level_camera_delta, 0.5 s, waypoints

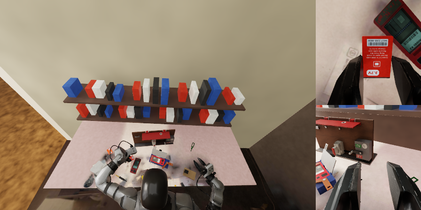R 290 838 293, -50 7 86, 87 1 50, 29. L -190 964 346, 24 96 11, 45 -1 -89, 33. Camera 1021, 2 72 70, 100 -3 0

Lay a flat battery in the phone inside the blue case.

R500500500500500500501 L655475510501570499490
